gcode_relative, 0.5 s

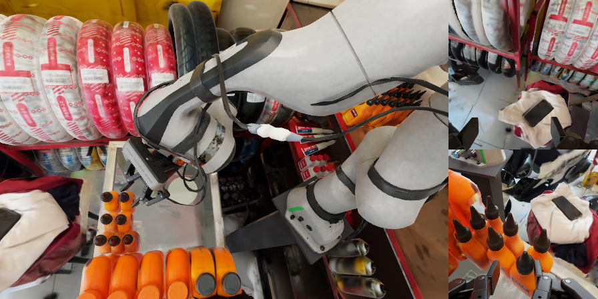R 247 35 295, -12 70 -70, 97 23 7, 47. L 347 548 569, 46 -2 -89, 1 -100 3, 90. Camera 57 6 876, 33 -40 -86, -46 -86 23

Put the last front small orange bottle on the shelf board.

T1 G91 G1 X-1.1 Y3.2 Z-4.2 A0.0 B0.0 C0.0 S46.5
T2 G91 G1 X0.0 Y0.0 Z0.0 A0.0 B0.0 C0.0 S89.6
